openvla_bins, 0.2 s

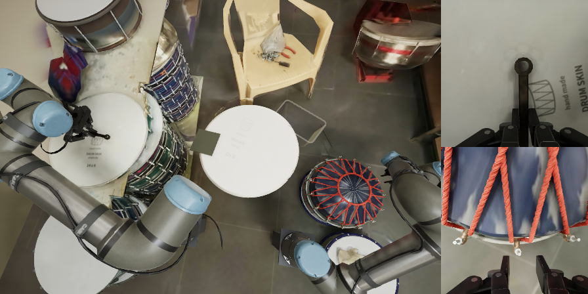R 958 184 1171, -7 28 96, -29 -93 25, 34. L -485 -53 759, 8 32 94, -26 92 -29, 14. Camera 1541, -8 -32 -94

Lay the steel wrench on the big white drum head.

128 128 128 128 128 128 98 128 128 130 128 128 128 1
